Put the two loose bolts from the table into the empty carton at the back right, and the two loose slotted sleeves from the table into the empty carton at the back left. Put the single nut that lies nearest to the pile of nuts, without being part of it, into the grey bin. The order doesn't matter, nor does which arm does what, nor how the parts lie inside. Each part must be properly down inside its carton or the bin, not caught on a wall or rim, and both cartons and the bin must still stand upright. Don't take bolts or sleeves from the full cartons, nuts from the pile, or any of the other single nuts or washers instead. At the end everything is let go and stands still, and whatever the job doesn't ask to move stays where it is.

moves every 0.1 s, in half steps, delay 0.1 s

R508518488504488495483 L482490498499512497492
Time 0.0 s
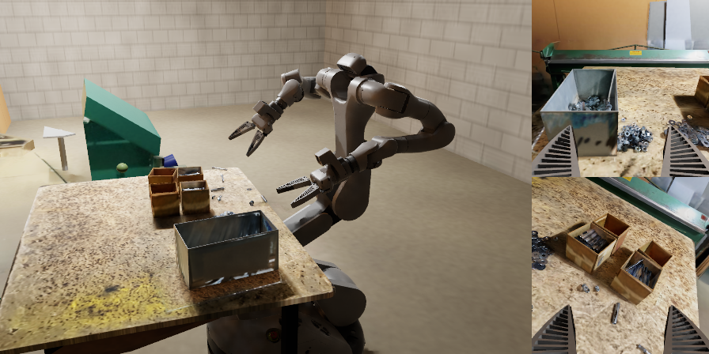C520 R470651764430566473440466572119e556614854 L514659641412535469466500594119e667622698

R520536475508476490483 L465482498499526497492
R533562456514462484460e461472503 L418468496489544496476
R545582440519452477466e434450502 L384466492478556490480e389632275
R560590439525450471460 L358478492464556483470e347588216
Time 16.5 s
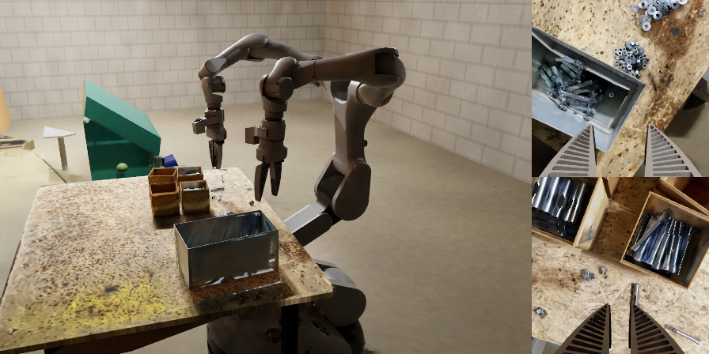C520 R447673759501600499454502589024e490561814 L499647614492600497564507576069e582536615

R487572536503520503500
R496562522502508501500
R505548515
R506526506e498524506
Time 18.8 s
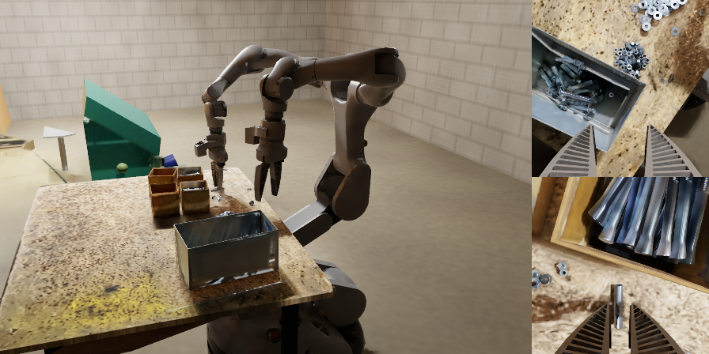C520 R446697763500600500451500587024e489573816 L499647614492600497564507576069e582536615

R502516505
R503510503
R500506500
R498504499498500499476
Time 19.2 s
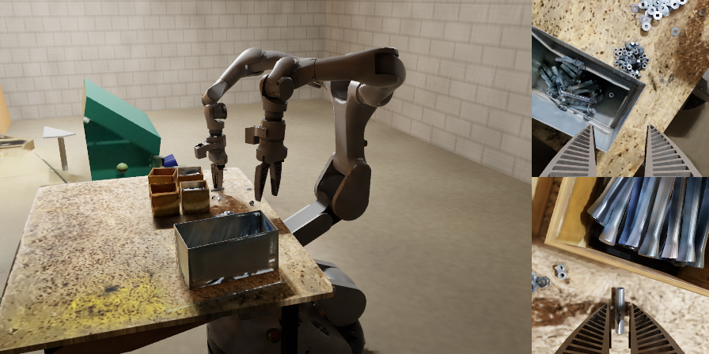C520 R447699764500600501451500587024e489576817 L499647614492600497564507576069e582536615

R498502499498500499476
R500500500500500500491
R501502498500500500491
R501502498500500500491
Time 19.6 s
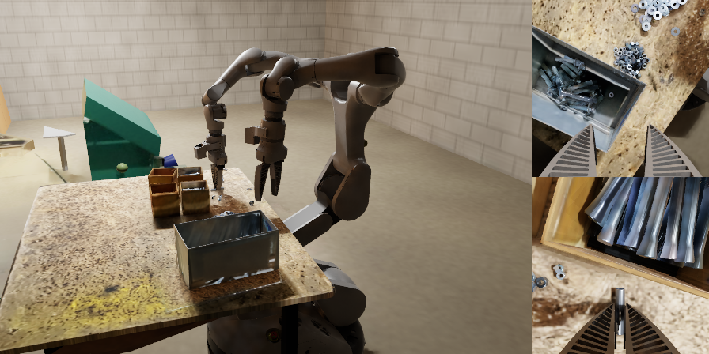C520 R446699764500600500451500587010e489575817 L499647614492600497564507576069e582536615

R501476498
R501450498
R502408488497494503491
R508380484494488504491
R506376460490474509491e518466521
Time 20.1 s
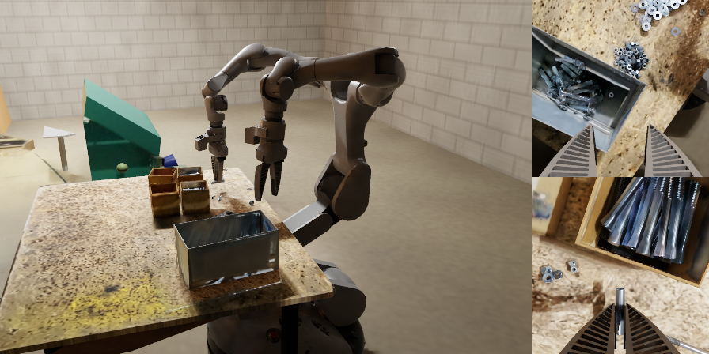C520 R448683763499600499447500585010e491570819 L499647614492600497564507576069e582536615

R501384439488462515491e514476515
R480416427488458517491
R456436410487458519491
R439468408492464516491
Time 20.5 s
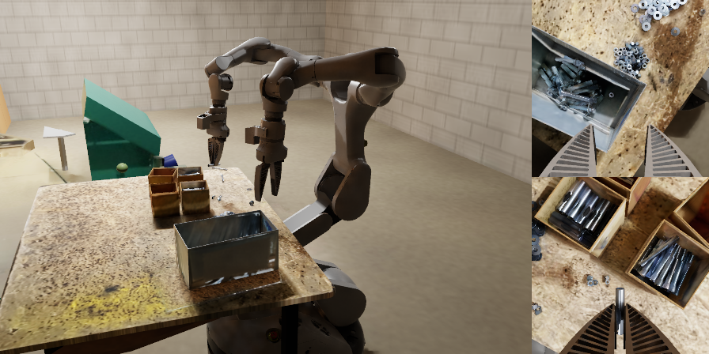C520 R442663747487598488425498566010e491566818 L499647614492600497564507576069e582536615

R426488410493472514491
R417500411493478513491
R413504411495480513491
R409506410496482511491
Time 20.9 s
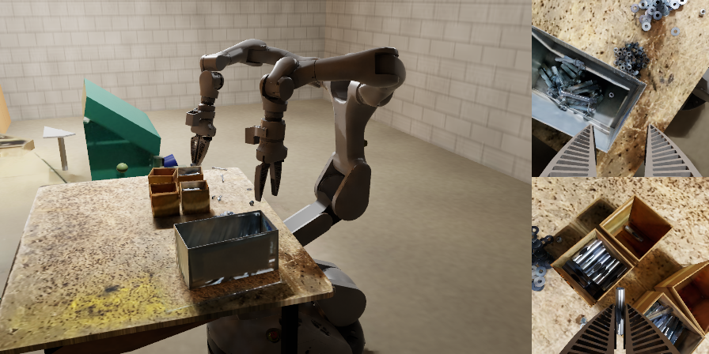C520 R423660730478596481415490551010e485567806 L499647614492600497564507576069e582536615

R411508411496482511491
R427508420498484512491
R442510430499484510491
R461514450498486506491
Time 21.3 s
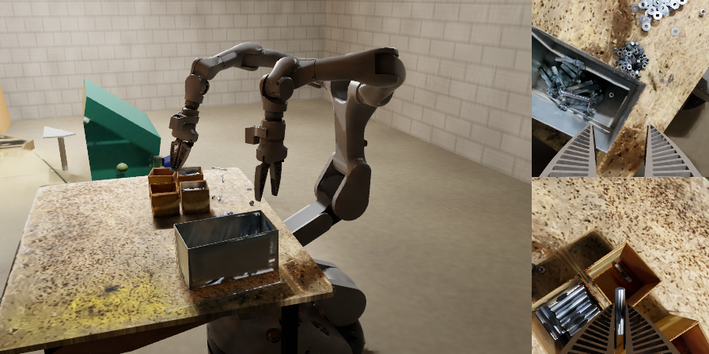C520 R408660716473594477411484542010e482569793 L499647614492600497564507576069e582536615

R475516463499488504491
R490510481499494502491
R500506489
R501504496
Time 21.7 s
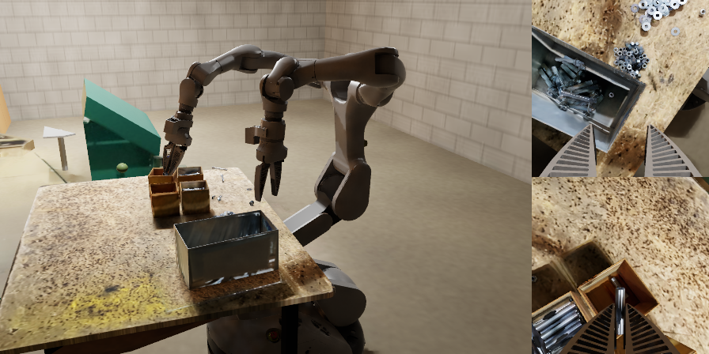C520 R404662711472593475409482537010e481571787 L499647614492600497564507576069e582536615

R501502496
R501502496
R501502496
R499502496
R499502496
R501502496
R501502496
R501502496
R501502496
R501504496
R488530492
R476558491
R473590482
R472608471
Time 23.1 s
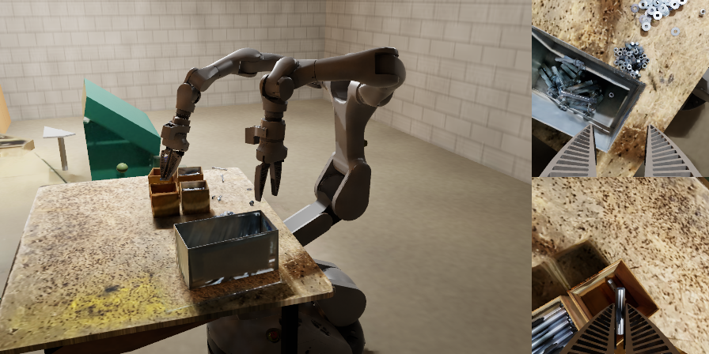C520 R398671709471592475409482537010e481577783 L499647614492600497564507576069e582536615

R480602472
R485586476
R490560481e510560459
R497544486e509546469
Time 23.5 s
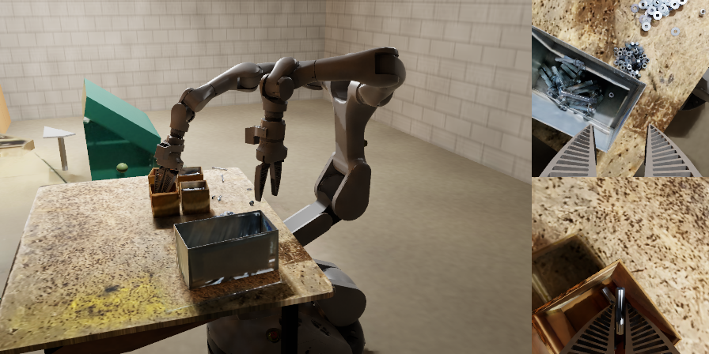C520 R393686704471592475409481537010e481588773 L499647614492600497564507576069e582536615

R504534495
R502522494
R499510496500498500514
R501506496500498500510
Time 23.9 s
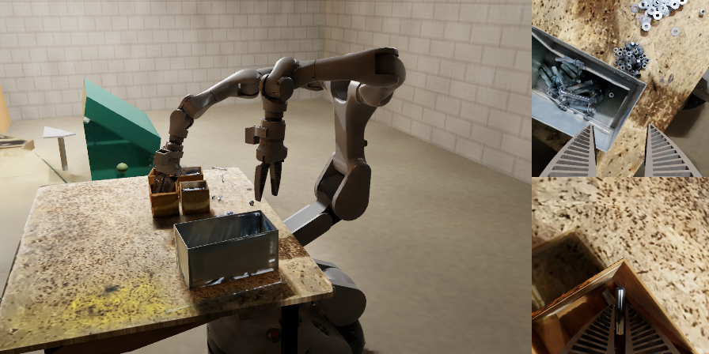C520 R394691704472593475409482537011e482593770 L499647614492600497564507576069e582536615

R501502498500500500508
hold
hold
hold
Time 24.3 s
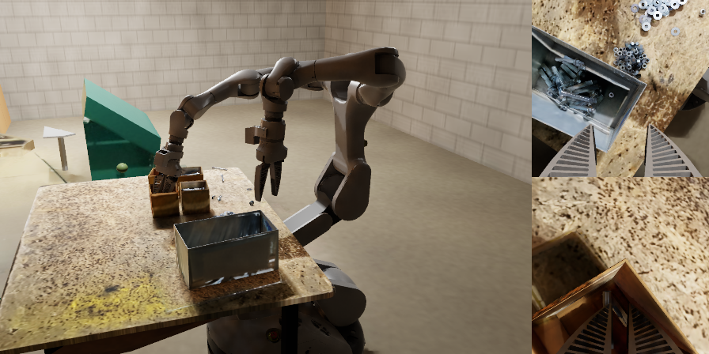C520 R394691703472593475409482536018e482592770 L499647614492600497564507576069e582536615

R506476502
R510450508
R510408512
R512384515
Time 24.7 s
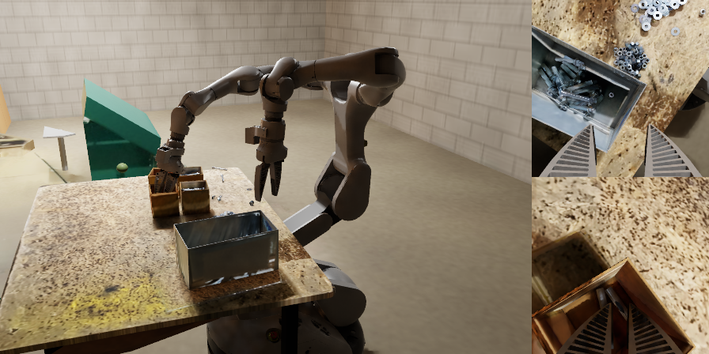C520 R396683705473593476408483536018e481587775 L499647614492600497564507576069e582536615

R517388525500498500500
R523404538500494500500
R543426571499488496500e507452600
R557440601502482494500e517460623
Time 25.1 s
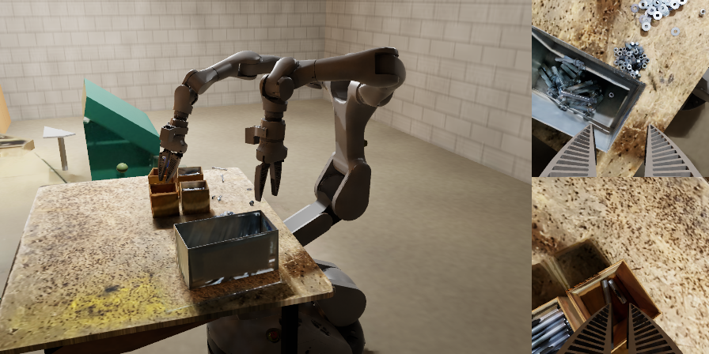C520 R403665713475594475406483531018e481574789 L499647614492600497564507576069e582536615

R564458619505482493505
R567468620505480491505
R567474615505478491500
R565478610505478493500
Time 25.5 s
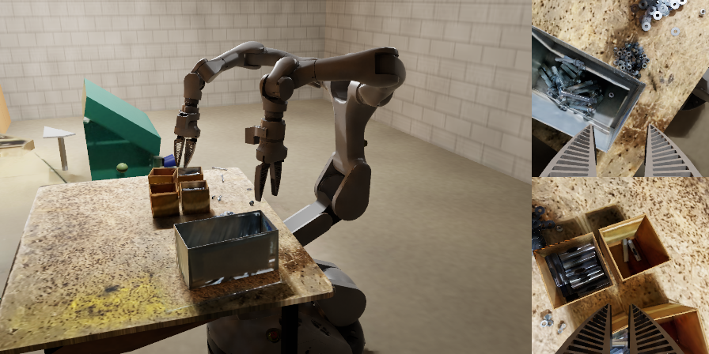C520 R415661735484596477402488518022e486569809 L499647614492600497564507576069e582536615

R565486608506478494500
R565492608507480492500e553510583
R563502608510480491500e553520572
R566518611510482489500
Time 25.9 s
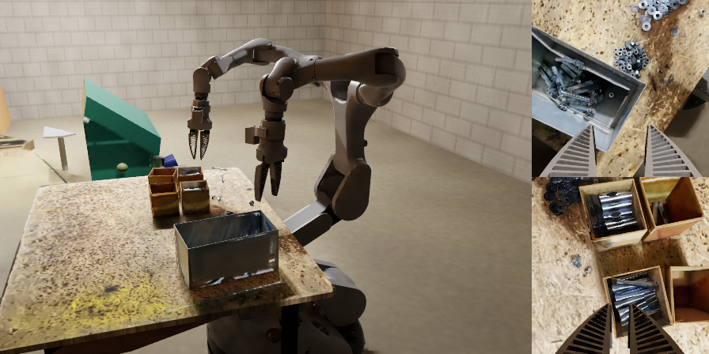C520 R431662763495599484400495499022e498568828 L499647614492600497564507576069e582536615

R563528608512482490500
R556532603512482491500
R551548595513484492500
R545560588513486492500e532506524
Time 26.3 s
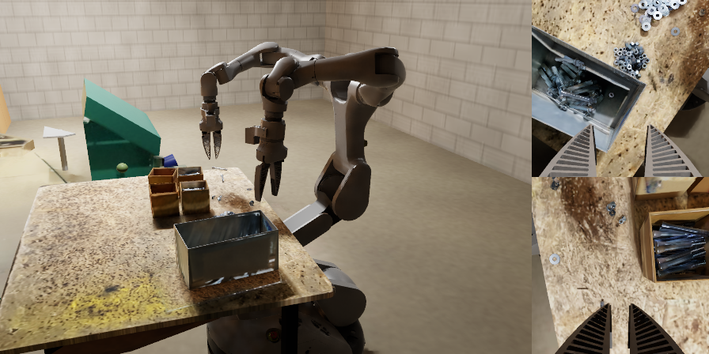C520 R443671786504600495401503487022e506572837 L499647614492600497564507576069e582536615

R535564568511488493500e519498513
R509550546507490498500
R506542530504492499500
R510538520503494499500
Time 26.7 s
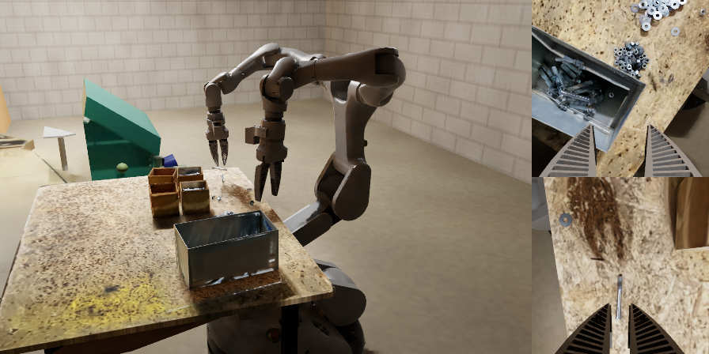C520 R449683798508600502402508481022e510574840 L499647614492600497564507576069e582536615

R506520508e497488497
R503508503e495484496
R491490495
R496494494
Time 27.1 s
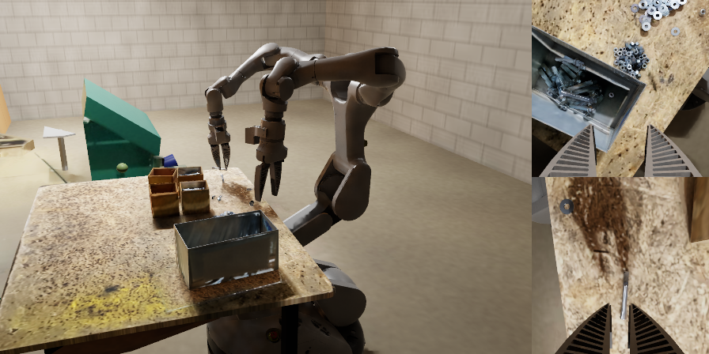C520 R450687799509600503403509479022e509573839 L499647614492600497564507576069e582536615

R498496495
R498496495
R499498496
R499498496
R499498496
R499498496
R499498496
R499498497
R499498497
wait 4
R499518502502506501500
R500538506502514501500
R506552513503512499500
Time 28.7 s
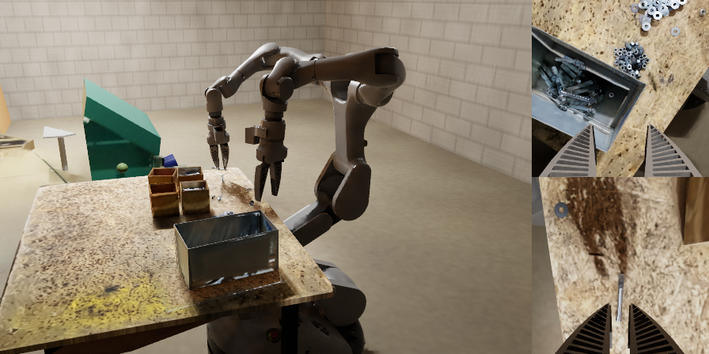C520 R449689798507600502402508483022e509574839 L499647614492600497564507576069e582536615

R506552513503506499500
R507540509
R508530507
R504518506
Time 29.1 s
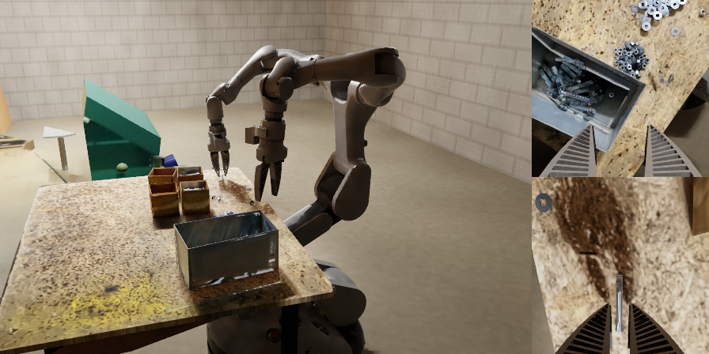C520 R449697799507600503401508486022e507576838 L499647614492600497564507576069e582536615

R505512504
R504508501
R503506503
R501504503501500498478
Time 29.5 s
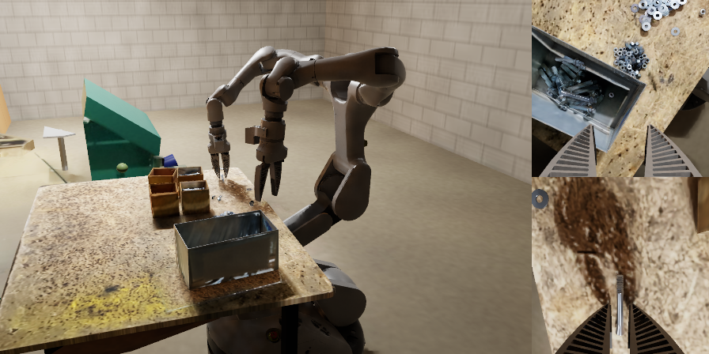C520 R449698800508600503401508486022e507576838 L499647614492600497564507576069e582536615

R501504503501500498478
R504504501501500498492
R506504502501500498492
R506504502501500498492
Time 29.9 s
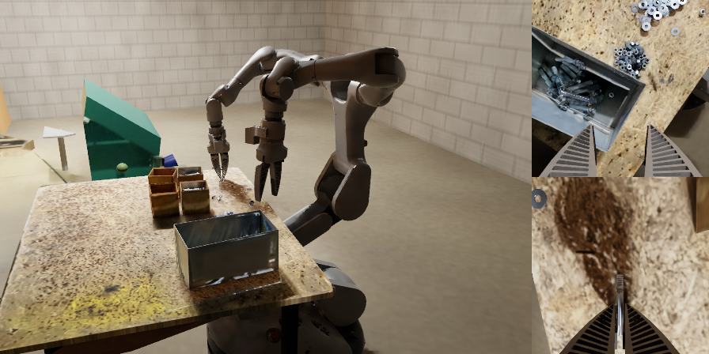C520 R449698800508600503401508486009e507576838 L499647614492600497564507576069e582536615

R506474502
R505444504
R477404494499500504492
R456378482498498506492
R426382465499496510492
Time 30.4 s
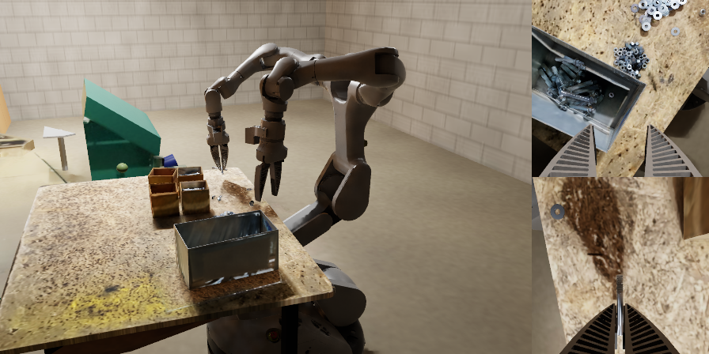C520 R447682798509600502401509486009e507571837 L499647614492600497564507576069e582536615

R401396452497494514492
R401426439497494514492
R399450432500494513492e446460432
R399472421502494513493e440472419
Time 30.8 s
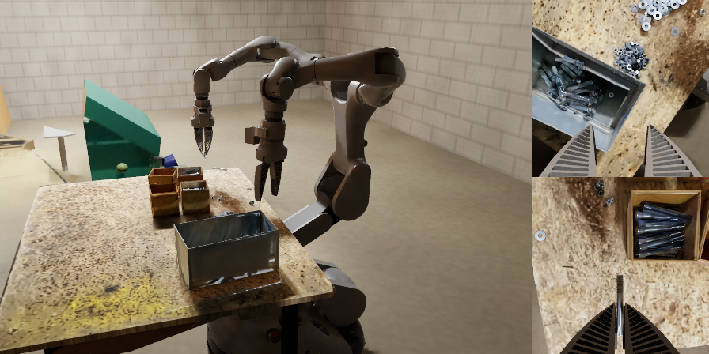C520 R426663785498600498402498482009e499564828 L499647614492600497564507576069e582536615

R394480411502492518493
R403502410505492517492
R408514407507494517492
R423524417505494515493
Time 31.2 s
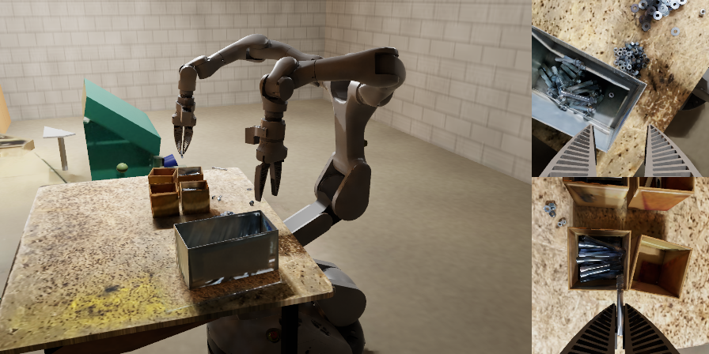C520 R403659765483599499404483477009e489562811 L499647614492600497564507576069e582536615

R438528431507496511493
R459528455506498508493
R474526467504496506493
R489518490
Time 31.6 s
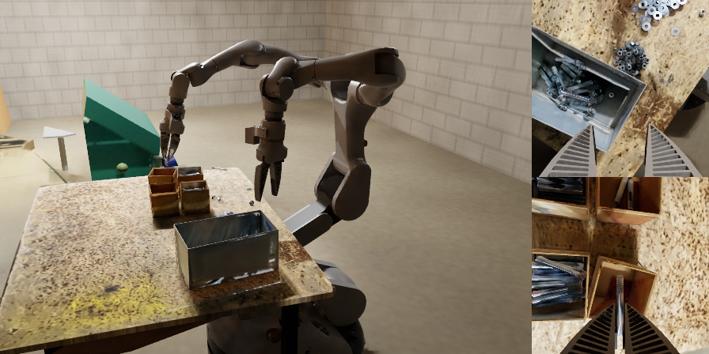C520 R393663754476597501406477475009e483566800 L499647614492600497564507576069e582536615

R499510497
R499506502
R499506502
R501504503
R501504503
R501504503
R499504502
R499504502
R501504503
R501504503
R501504503
R501504503
R493530508
R486558514
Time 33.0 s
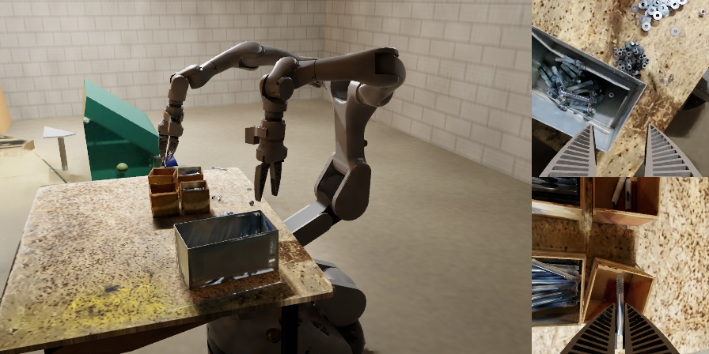C520 R392665753476597501406477474009e483569797 L499647614492600497564507576069e582536615

R480590514
R478610509
R485604507
R489588507
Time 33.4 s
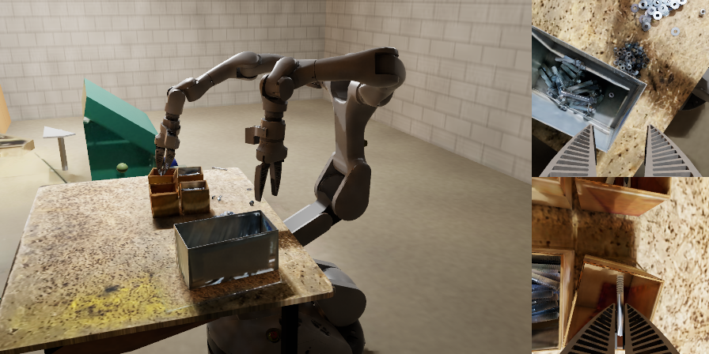C520 R387682755476597501406477474009e481579794 L499647614492600497564507576069e582536615

R492560504
R499544504
R499528504
R499520504
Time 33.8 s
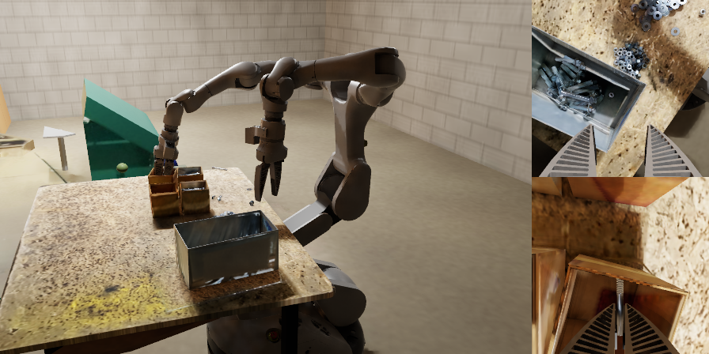C520 R386690755476597501406477474009e481587790 L499647614492600497564507576069e582536615

R499512504502500501514
R501508504502500501512
R501506504503500499510
R502506505
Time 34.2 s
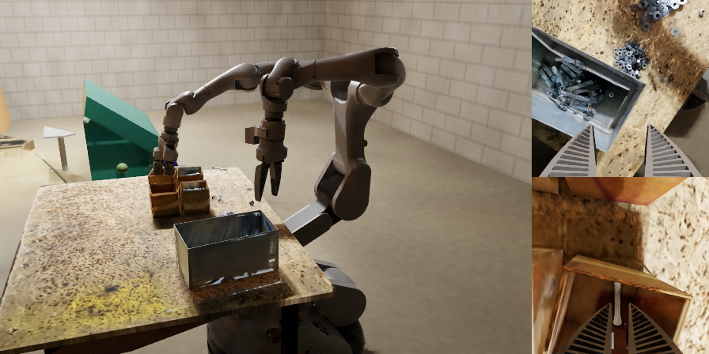C520 R385691755476597501406477475018e481588789 L499647614492600497564507576069e582536615

R503506503
R503506503
R508478503
R511452504
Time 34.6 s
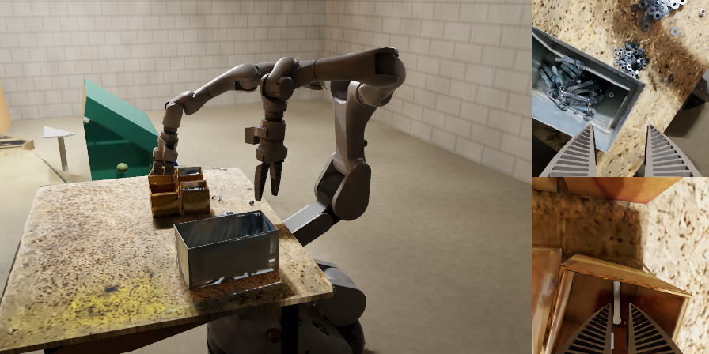C520 R386691754476597501406478474018e481586789 L499647614492600497564507576069e582536615

R508414507
R510394508
R512402515502498501500e507446539
R515420524502494501500e510456542
